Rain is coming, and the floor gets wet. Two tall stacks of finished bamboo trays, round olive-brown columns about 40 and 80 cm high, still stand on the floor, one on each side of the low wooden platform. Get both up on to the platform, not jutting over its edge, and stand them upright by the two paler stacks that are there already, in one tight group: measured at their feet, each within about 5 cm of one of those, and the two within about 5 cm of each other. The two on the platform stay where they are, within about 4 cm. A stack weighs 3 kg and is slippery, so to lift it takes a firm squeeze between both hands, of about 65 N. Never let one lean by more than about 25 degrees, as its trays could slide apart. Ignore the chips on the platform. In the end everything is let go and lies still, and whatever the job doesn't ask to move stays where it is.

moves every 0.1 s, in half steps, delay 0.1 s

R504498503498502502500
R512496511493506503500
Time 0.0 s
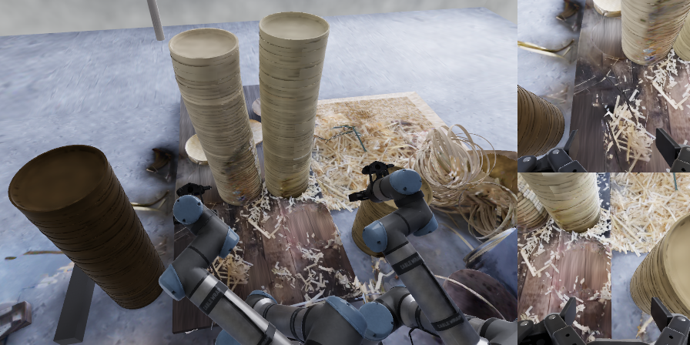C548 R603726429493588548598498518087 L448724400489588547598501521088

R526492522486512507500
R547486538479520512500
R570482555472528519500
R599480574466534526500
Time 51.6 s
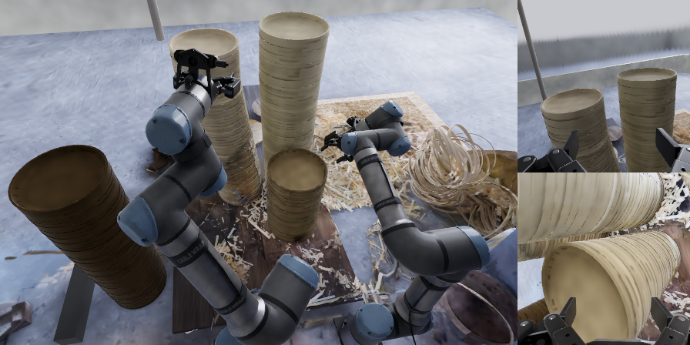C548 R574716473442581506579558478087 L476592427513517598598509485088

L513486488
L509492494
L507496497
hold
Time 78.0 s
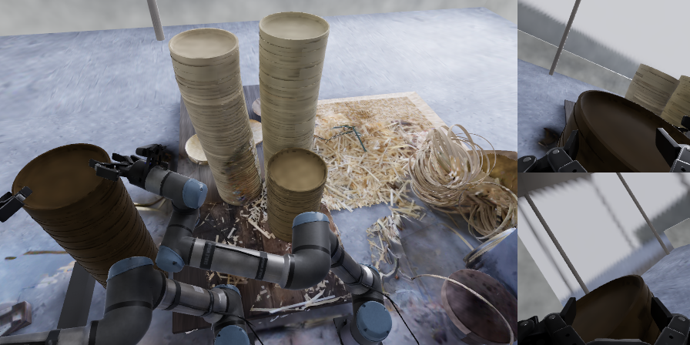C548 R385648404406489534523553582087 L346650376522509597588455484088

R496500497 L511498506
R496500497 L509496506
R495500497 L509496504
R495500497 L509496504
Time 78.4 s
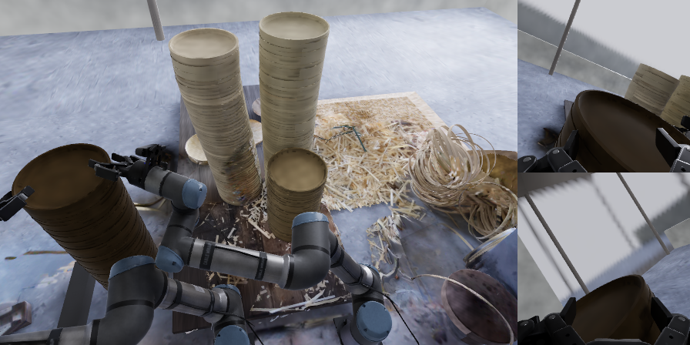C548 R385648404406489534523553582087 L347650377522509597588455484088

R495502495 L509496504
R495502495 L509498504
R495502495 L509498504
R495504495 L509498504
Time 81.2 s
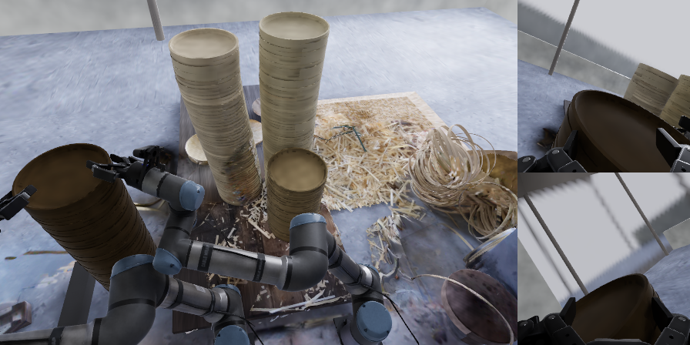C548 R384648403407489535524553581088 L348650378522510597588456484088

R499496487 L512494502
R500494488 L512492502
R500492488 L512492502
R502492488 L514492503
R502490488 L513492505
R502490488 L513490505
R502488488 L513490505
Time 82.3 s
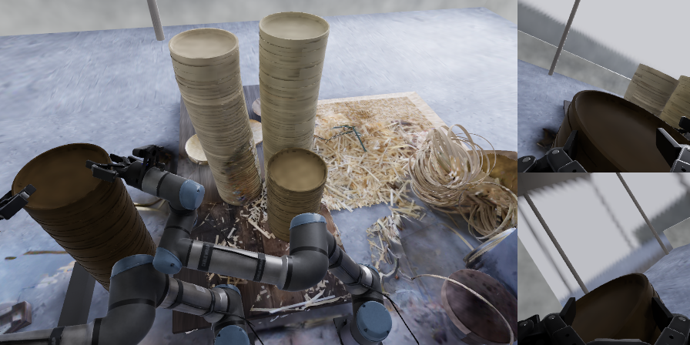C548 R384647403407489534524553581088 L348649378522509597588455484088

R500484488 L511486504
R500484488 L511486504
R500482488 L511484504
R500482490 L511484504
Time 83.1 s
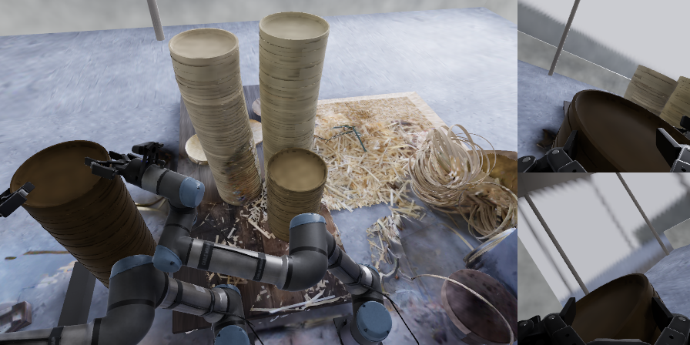C548 R384645403407489534523553582088 L348647378522509597588456484088

R498490489 L511488504
R498492489 L511490504
R498494489 L511492504
R498496489 L511494504
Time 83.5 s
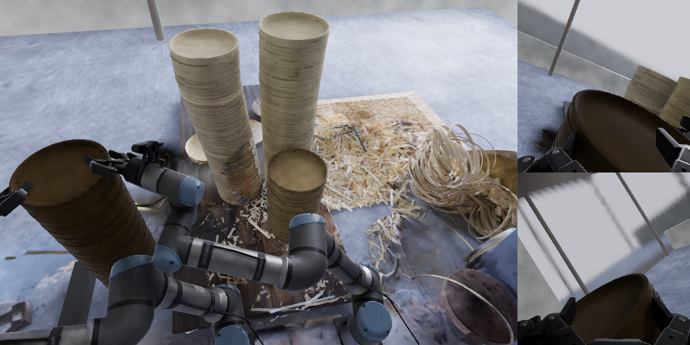C548 R384644403407489534523553582088 L348646378522509597588455484088

R498496489 L511494504
R498496489 L511494504
R498496489 L511494504
R498496489 L511494504
R498496489 L511494504
R498498489 L511494504
R498498489 L509494504
R498498489 L511494504
R498498489 L509494504
R498498489 L509494504
R498498489 L511496504
R498498489 L511496504
R498496489 L511496504
R498496489 L511496504
R500496490 L511494504
R500496490 L511494504
R500496490 L511494504
R500496488 L512494502
R500496488 L512492502
R501494486500496502500 L512492500
R501492484 L513490499
R502490482 L515490497
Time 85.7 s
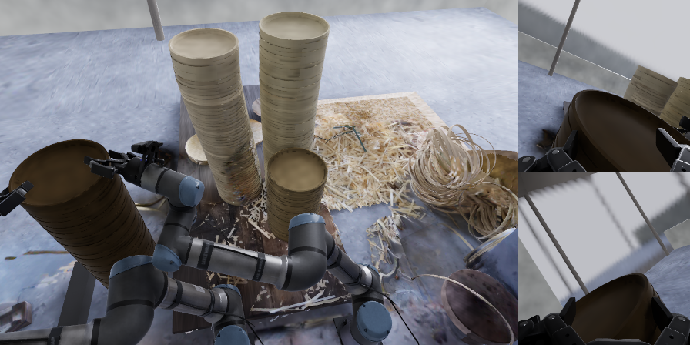C548 R384644403407489534523553581088 L348646378522509597588455484088

R502486480 L515490495
R502484478 L516488493498500502500
R503482476 L516486491
R505480476500494502500 L518484490
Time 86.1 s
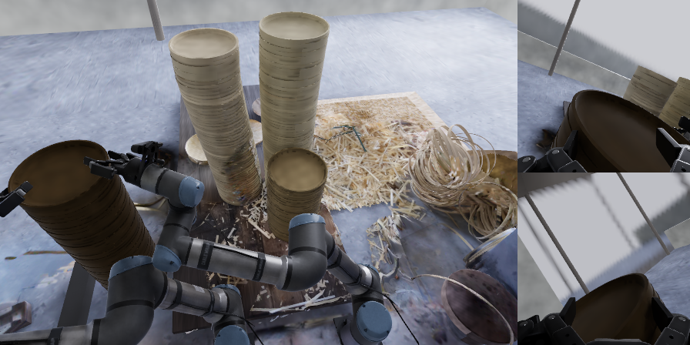C548 R384644402406489534523553582088 L348646377522509597588455485088

R505478476500494502500 L521482488
R507476475500494502500 L521480486500498502500
R508476473500494502500 L521478486
R508476471500494502500 L522478484
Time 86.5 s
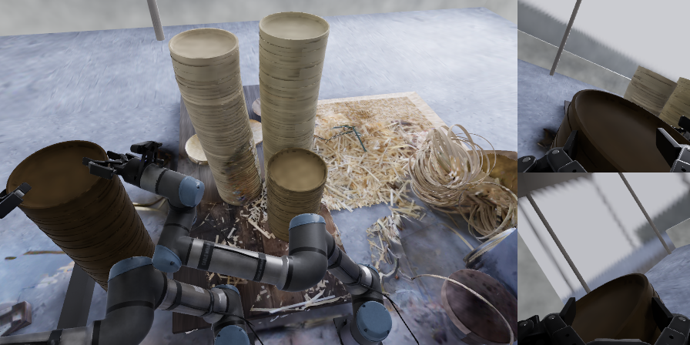C548 R384643401406489533522553582088 L349645375521510597588455486088

R506476471500494502500 L520478484500498502500
R506474471502494502500 L520478484
R506476471502494502500 L520478482500498502500
R500500500500500500500 L500500500500500500500
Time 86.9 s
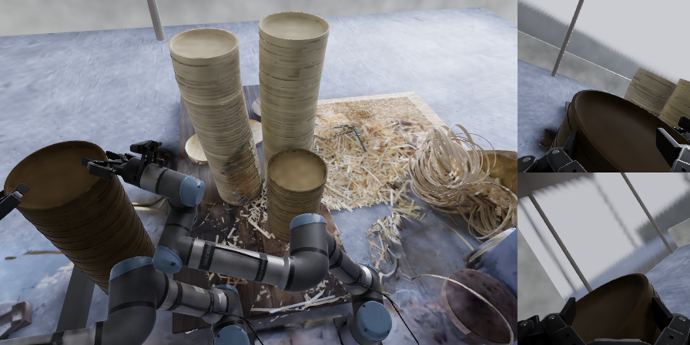C548 R385641399406489532521553582088 L350643373520510598588455487088

L500500500
R498506510 L500502500
R501508516 L496506507
R499508514 L498504510
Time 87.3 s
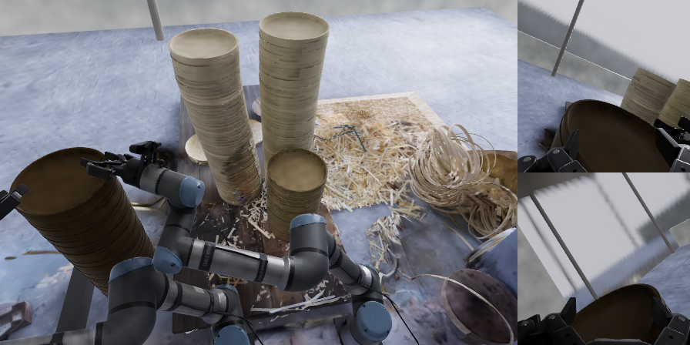C548 R384641399406489531521553582087 L350643372520510598588455487087

R500506510 L498504508
R499504506 L499504506
R499502504 L497502504
hold
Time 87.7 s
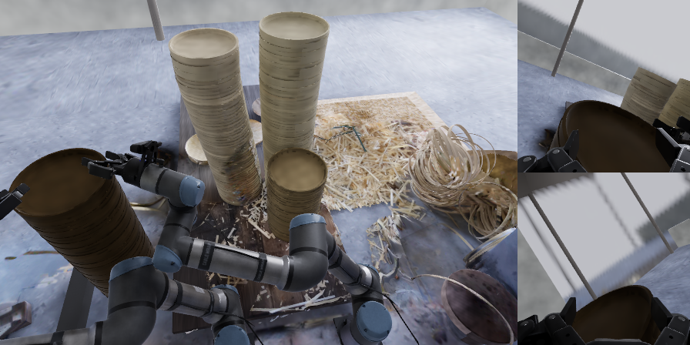C548 R384642400406489532521553582087 L350643373520510598588455487087

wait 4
R506498501 L493498493
R509496504 L486496487
R509496504 L486496487
R513496505493500496500 L481496484496492491500
R515496505485500493500 L479498483493486482500
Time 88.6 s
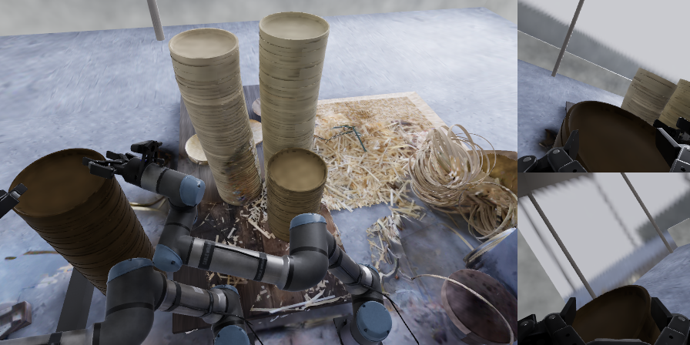C548 R385642401406489532521553582087 L348643373520510598588455487087

R513500505482502490500 L479500483493482476500
R511506504480502490500 L482506488491480476500
R507512506480502490500 L485512493493480476500
R503516505482502490500 L490514498492482478500
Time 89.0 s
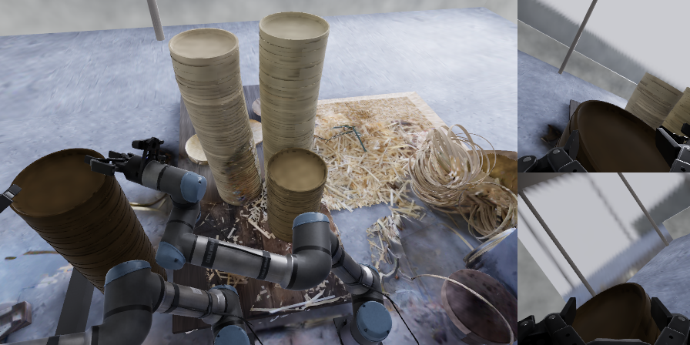C548 R386643401406495533524558578087 L345643371514511598585447494087

R502516502484500490500 L493516503494484480500
R502516502485500493500 L495514503493486484500
R502514502489500494500 L497514504495490487500
R502512502493500496500 L499514504496492491500
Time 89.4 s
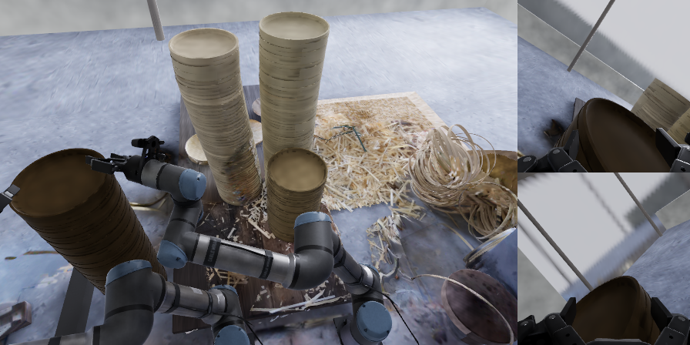C548 R386645402406501533526563573087 L344645371509513599580440501087

R500512500495500497500 L502512502497494493500
R500510500 L504512503499496496500
R500510498496500497500 L504510503499496496500
R502508498 L504508503
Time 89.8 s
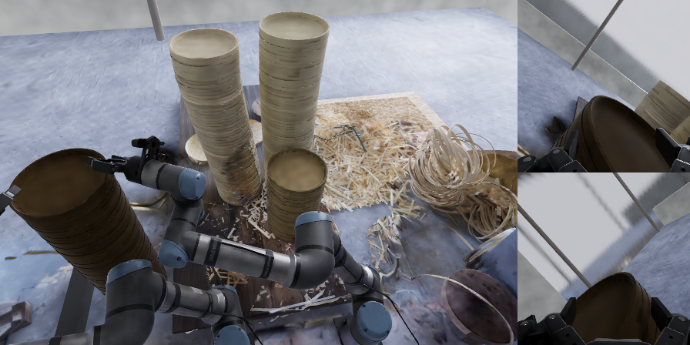C548 R385647402406503533527564572087 L344647371506514599578437504087

R502508498 L504508503
R502506498496502499500 L504506501498498498500
R502506498 L504506501
R502504498 L504504501
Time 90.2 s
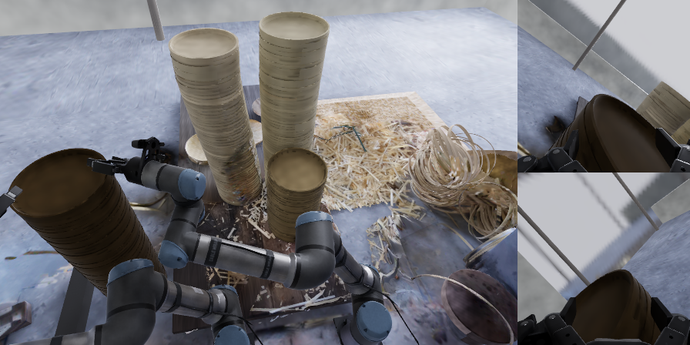C548 R385648402406504533528565571087 L344648372505514599577436505087

R500504498 L504506501
R500502498 L504506501
R500502498 L504506501
R501504496 L504506501
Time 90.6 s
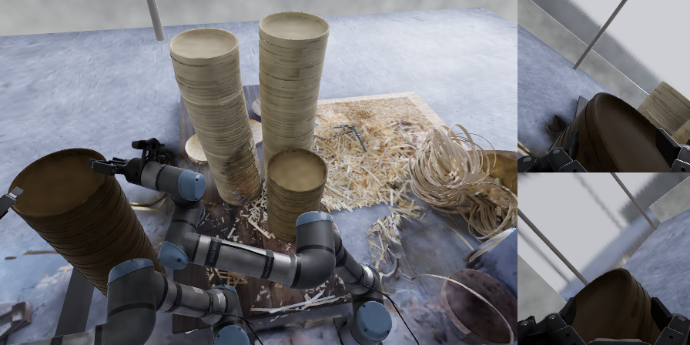C548 R385649402406505534528565570087 L344649372505515599576436506087

R501506496 L504506501
R501506496 L504506503
R503504496 L505506503
R503502496 L505504503
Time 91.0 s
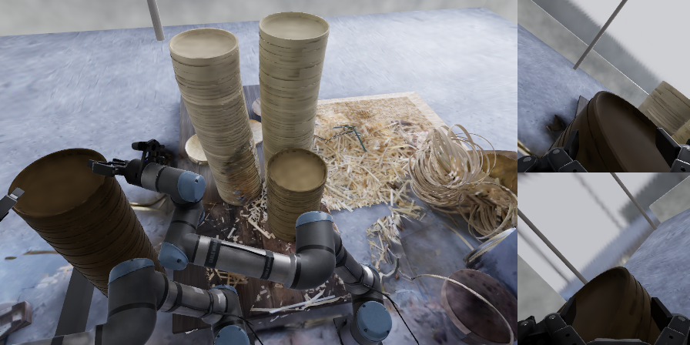C548 R385650402406505534529565570087 L344650372505515599576436506087

L504502501
L504500501
R502498498 L504498501
R502496498 L504498501
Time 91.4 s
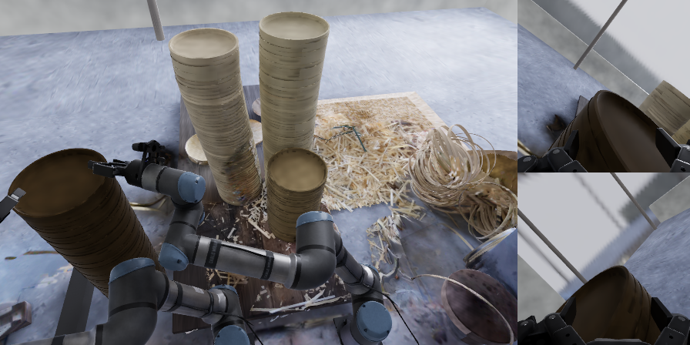C548 R385651402406505534529565570087 L344651372505515599576436506087

hold
hold
hold
hold
